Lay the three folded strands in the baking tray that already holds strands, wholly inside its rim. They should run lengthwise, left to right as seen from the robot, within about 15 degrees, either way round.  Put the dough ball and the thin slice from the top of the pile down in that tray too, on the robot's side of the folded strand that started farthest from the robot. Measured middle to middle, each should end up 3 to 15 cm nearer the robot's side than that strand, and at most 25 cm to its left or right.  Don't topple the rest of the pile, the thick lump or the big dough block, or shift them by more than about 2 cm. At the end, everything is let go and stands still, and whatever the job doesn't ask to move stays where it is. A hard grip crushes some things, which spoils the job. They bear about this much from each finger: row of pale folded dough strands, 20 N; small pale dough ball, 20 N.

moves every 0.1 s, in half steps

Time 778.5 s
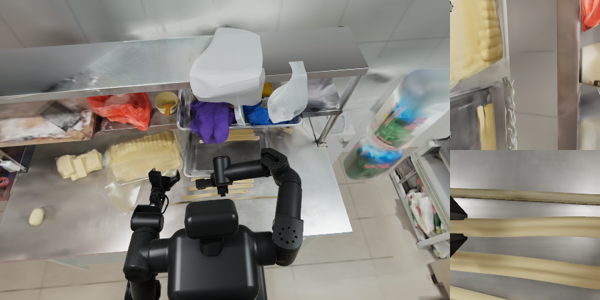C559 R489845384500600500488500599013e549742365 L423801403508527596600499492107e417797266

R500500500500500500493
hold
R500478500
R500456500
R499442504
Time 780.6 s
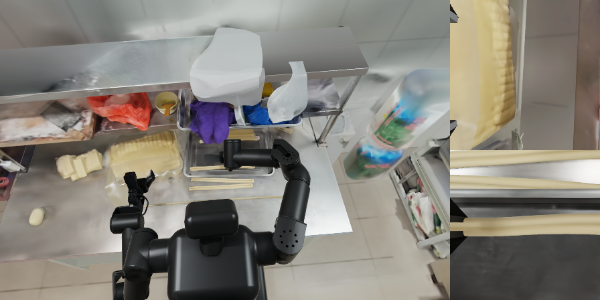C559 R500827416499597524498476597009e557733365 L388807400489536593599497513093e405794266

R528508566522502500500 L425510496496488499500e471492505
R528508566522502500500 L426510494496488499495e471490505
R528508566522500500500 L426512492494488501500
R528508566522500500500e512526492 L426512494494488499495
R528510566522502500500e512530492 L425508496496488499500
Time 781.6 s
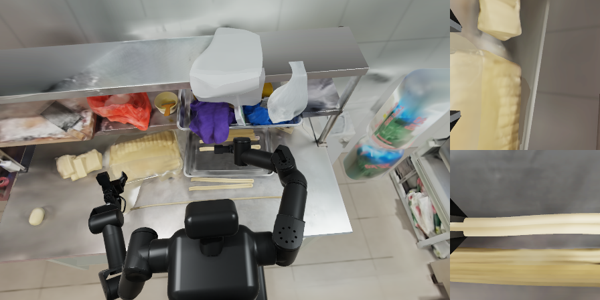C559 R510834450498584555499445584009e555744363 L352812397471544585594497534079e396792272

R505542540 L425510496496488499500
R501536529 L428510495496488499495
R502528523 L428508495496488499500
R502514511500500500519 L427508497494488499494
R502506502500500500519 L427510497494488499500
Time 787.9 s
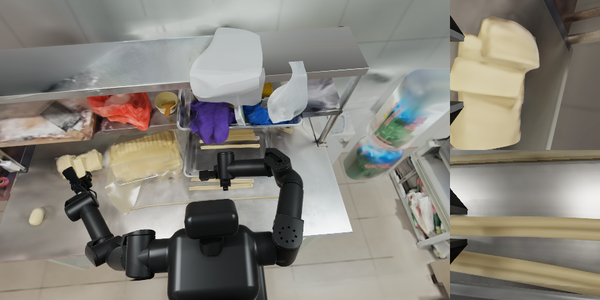C559 R493844393500600500494500600026e551744364 L301829404451553569582500557063e381781302

R500506500500500500495
R500502500500500500490
R500502500500500500490
R500502502500500500490
R500500502502500500492
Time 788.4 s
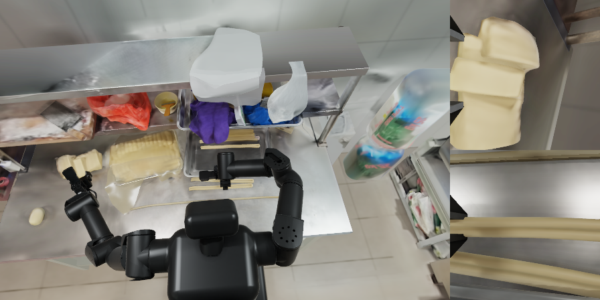C559 R493845393500600500494500600014e551744364 L301829404451553569582500557063e381781302

R500500500502500500493
R500502500500500500495
R500478500
R500456500
R498440502e516476503
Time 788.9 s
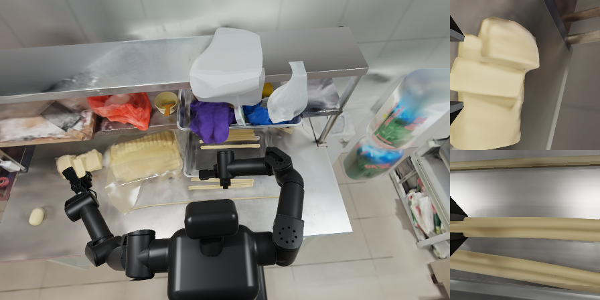C559 R493840393500600500494500600012e552742364 L301829404451553569582500557063e381781302

R499438504502500500505e516476503
R498464502
R498486502
hold
hold
R506480513500502500500
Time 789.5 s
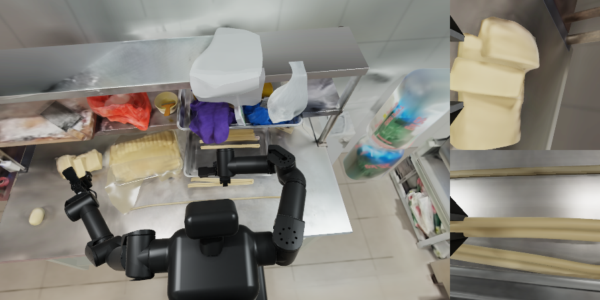C559 R493833393500600500494500600012e554739365 L301829404451553569582500557063e381781302

R509460528500504500500
R515460554512504502500
R518472566524504502500
R522490567528502501500
R518500566528500501500
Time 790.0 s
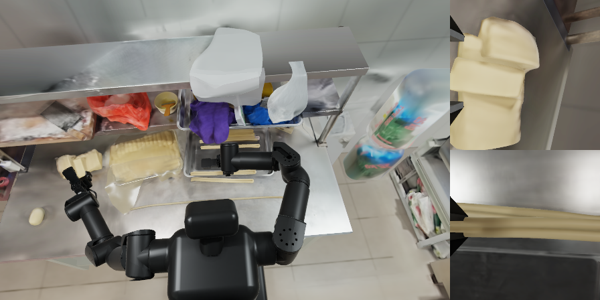C559 R497827407499599516497484599012e557736365 L301829404451553569582500557063e381781302

R521506565528500501500
R523508565526500501500
R523508565526500501500
R524508568528502501500
R524510566528502501500
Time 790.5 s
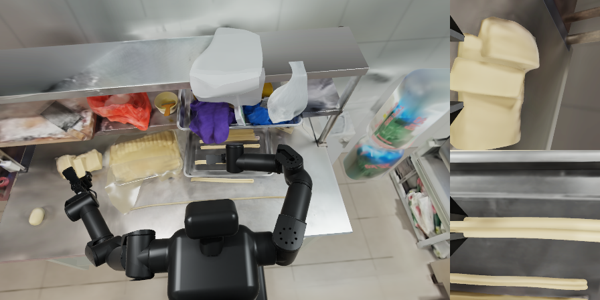C559 R502828425498591541497459591012e560740363 L301829404451553569582500557063e381781302

R523512565529500499500
R519518562524500500500
R517524560520502502500
R510518536510502500500
R504522525
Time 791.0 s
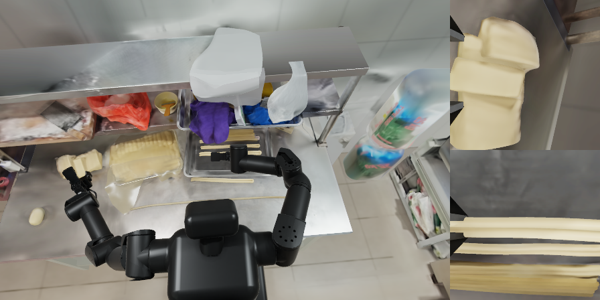C559 R506832439498583556498444583012e560745362 L301829404451553569582500557063e381781302

R497524530
R502528531
R501520518
R501516514
R497514514
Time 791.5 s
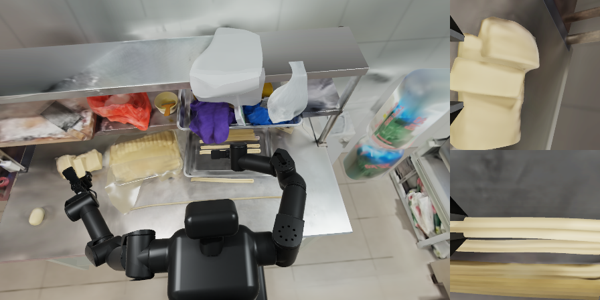C559 R506837444498583556498444583012e555747362 L301829404451553569582500557063e381781302

R499514514
R498512510
R499510508
R497510508
R499510508
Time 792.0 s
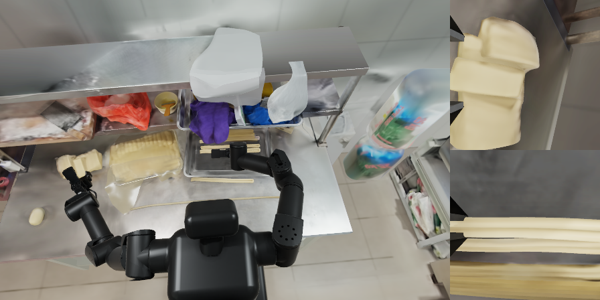C559 R506840447498583556498444583012e552749362 L301829404451553569582500557063e381781302

R499510508
R499506506500498500515
R498502502500498500515
R498500500500500500511
Re501510496
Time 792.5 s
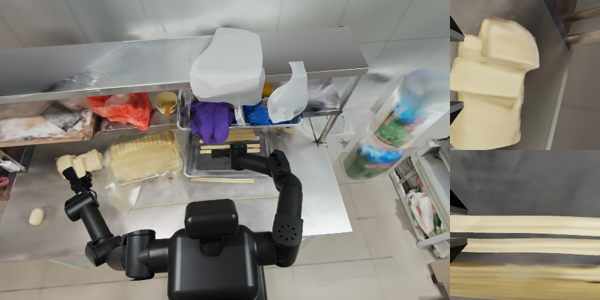C559 R506840448498583556497444583026e551750362 L301829404451553569582500557063e381781302

Re501510496
R501504496
hold
hold
hold
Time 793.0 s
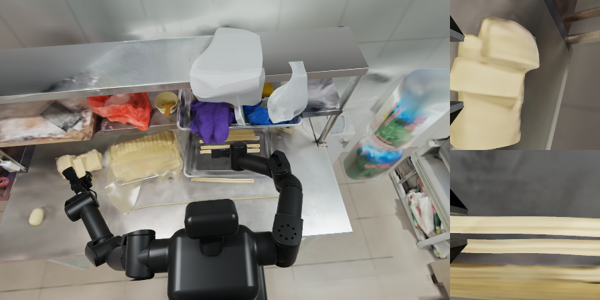C559 R506841448498583556498444583026e552751362 L301829404451553569582500557063e381781302

hold
hold
hold
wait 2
R499486482
R499472461
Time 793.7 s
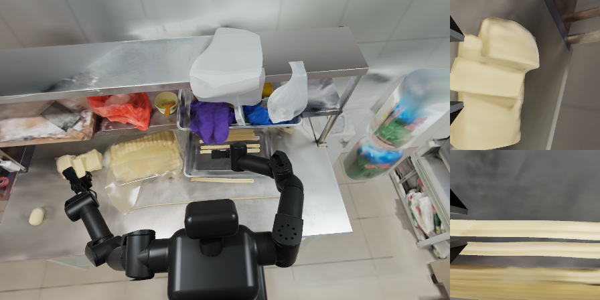C559 R506839445498583555498444583026e554750361 L301829404451553569582500557063e381781302

R497462451
R496460444
R499464439
R501466439
R511472439
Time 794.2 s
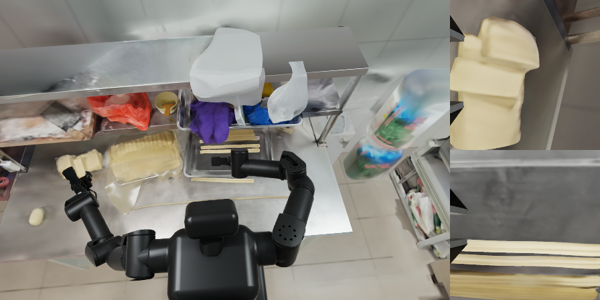C559 R508831430498583556498444583026e565747360 L301829404451553569582500557063e381781302

R521474441
R524484449497508504500
R520492459493516507500
R512496468490526512509
R513496472487532516509
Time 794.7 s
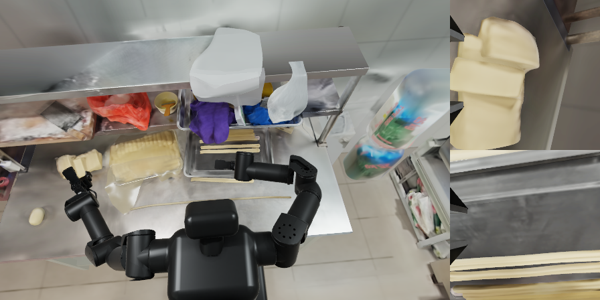C559 R513828420501585552509448585029e572749356 L301829404451553569582500557063e381781302

R511498472485532516511
R513500474485534516507
R513500474487534516509
R511500472487534516506
R511502472485534516509
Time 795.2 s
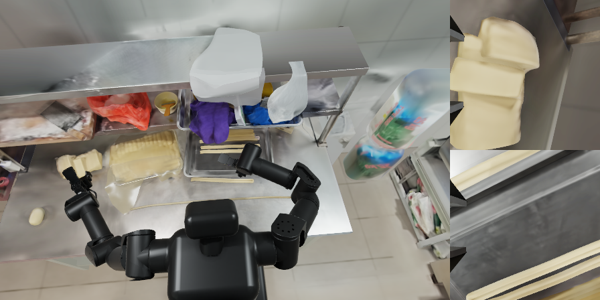C559 R517828412503592540540462583044e573759351 L301829404451553569582500557063e381781302

R513498476485534516506
R516496479487534516509
R518500477487534514506
R521504475485536514509
R519504475483536515506
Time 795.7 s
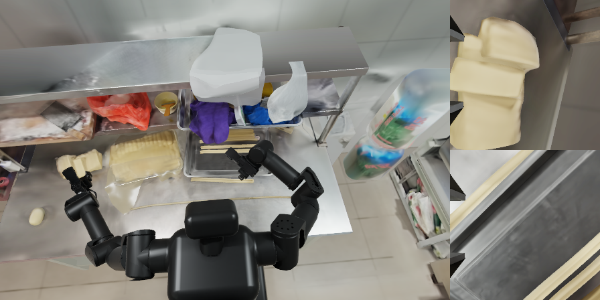C559 R521827404500597526570481569057e575762347 L301829404451553569582500557063e381781302

R515506476485534516509e530488489
R516508479485534514506e538476491
R521510484486534510509
R515512486486534512506
R513518484485534514500
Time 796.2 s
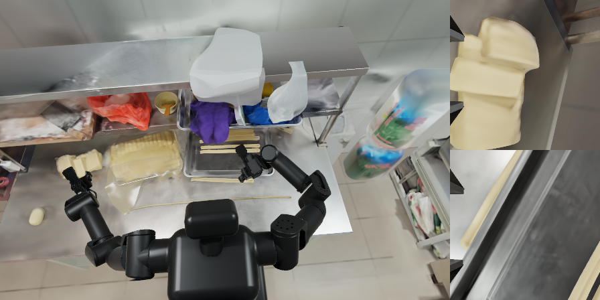C559 R523829399493599514589500545069e581761344 L301829404451553569582500557063e381781302

R513520486485534514500
R510522490486532512500e517502485
R505520493488526510500e510502490
R505518495491520506500
R503510496495512505500
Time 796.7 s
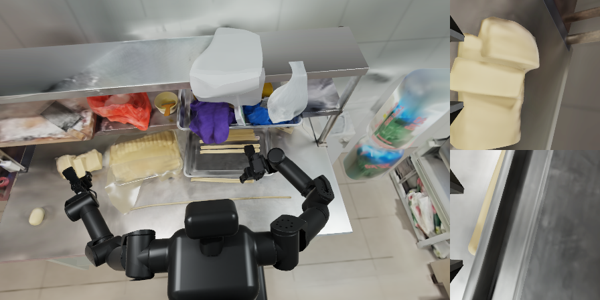C559 R524833397486599506596512524069e584762340 L301829404451553569582500557063e381781302

R502510498495510503500
R500510500495512505500
R500514500495514505500
R498514500493514505500
R500510498495510505500
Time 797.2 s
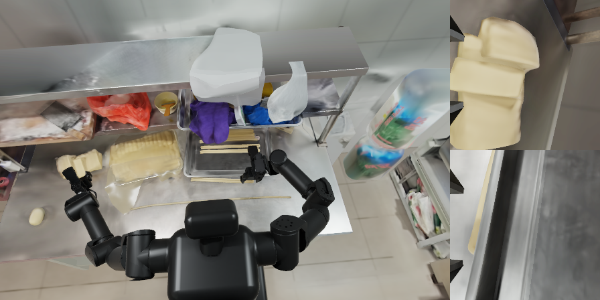C559 R524836397482598504598517513069e584764339 L301829404451553569582500557063e381781302

R498504500
hold
hold
hold
R501518508
R501538514
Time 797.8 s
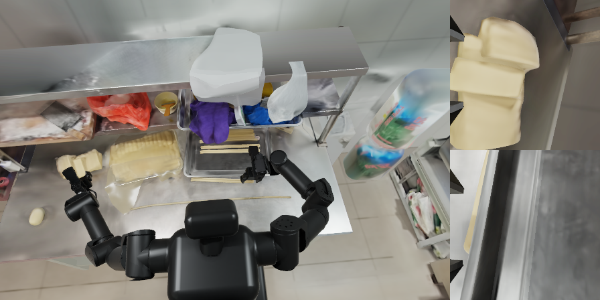C559 R525839398482598504598518512069e583764339 L301829404451553569582500557063e381781302

R498538510
R497528506
R493520503
R490516500
R484508489
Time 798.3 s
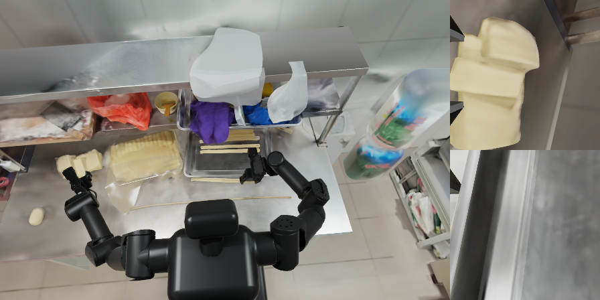C559 R524844399482598504598518511069e581766340 L301829404451553569582500557063e381781302

R480504478
R479502472
R481500470
R481500468
R480502468
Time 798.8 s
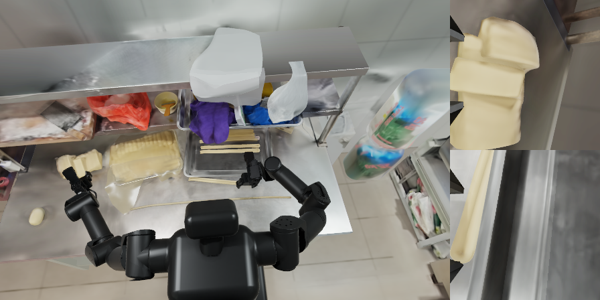C559 R519845393482598504598518511070e582769337 L301829404451553569582500557063e381781302

R480502468
R480500468
R481500468
R481500468
R487482483498496498500
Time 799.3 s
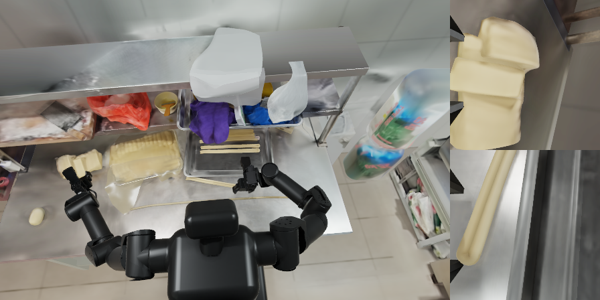C559 R514844385482598503598517512070e582770334 L301829404451553569582500557063e381781302

R492464497498494498500
R486468510502480498495
R480482510503466496495
R473490511503462494491
R471492513503464494494
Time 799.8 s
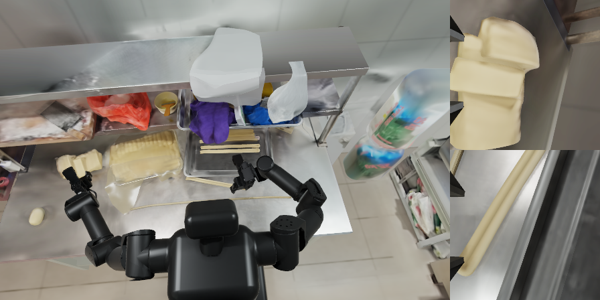C559 R510839386485599500593514535062e577768341 L301829404451553569582500557063e381781302

R469494513503464494491
R469494513503464494494
R469492513503462494492
R471492513503462494494
R469492513503464494492
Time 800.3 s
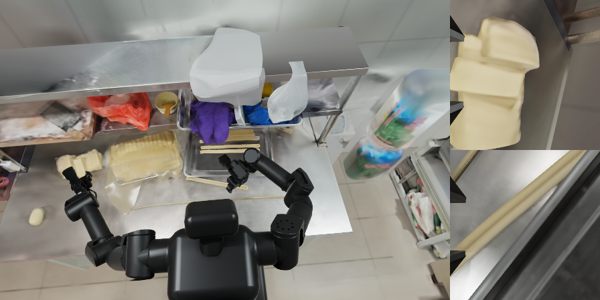C559 R504838389490600499577508564051e566764350 L301829404451553569582500557063e381781302

R469492513503464494494e458462541
R468492510503462494491e462454542
R475490516505462493494
R470490511503462494492
R470492511503462494494
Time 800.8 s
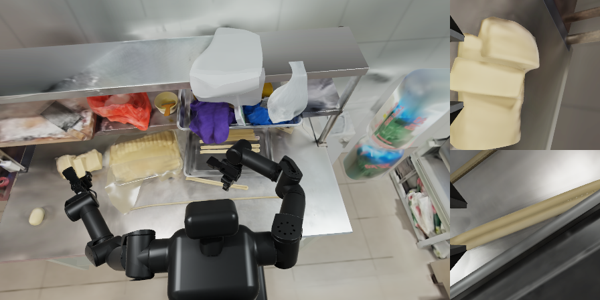C559 R496838391495600498552505585039e556756358 L301829404451553569582500557063e381781302

R480492507503476496500e479454525
R485494505503480496494e483450523
R492496511503478494495
R486494508503478494500
R489496504503484496500
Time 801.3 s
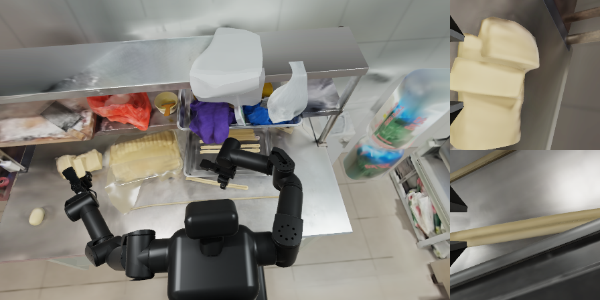C559 R492836392498600498536502593032e551746363 L301829404451553569582500557063e381781302

R491498504503486496495e483462513
R489498504502486498495e481458515
R492494511503484496500
R494496509503484496500
R493498503503490496500
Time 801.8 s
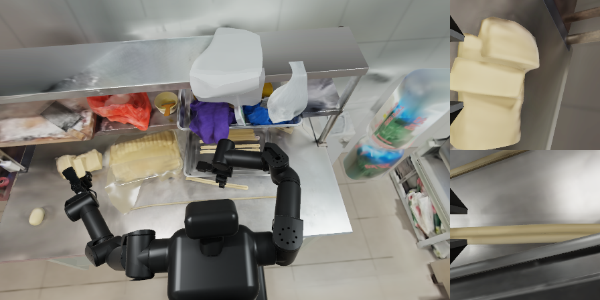C559 R490836393500600500524500597027e547740365 L301829404451553569582500557063e381781302

hold
hold
hold
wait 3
R507508505509496498500
R515518509519494497500
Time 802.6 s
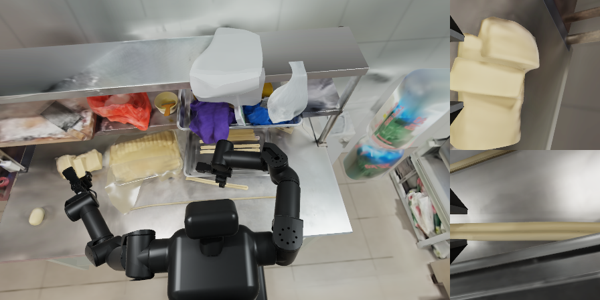C559 R491837395502600505522494597027e547740365 L301829404451553569582500557063e381781302

R516524503521494498500
R514524501517496497500
R506522499509498498500
R506522499e498498502
R504520501e493494503
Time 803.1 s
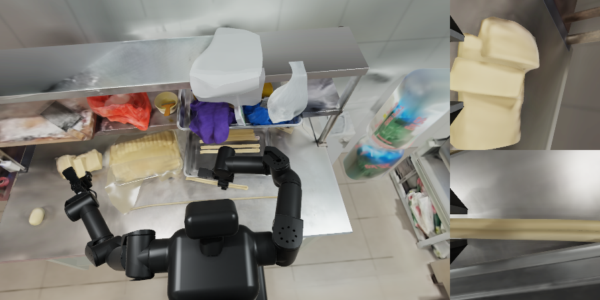C559 R493842395503599515519485597027e549743364 L301829404451553569582500557063e381781302

R503518505
R499510504
R500506500
R499502496491500502500
R499502492483500505500
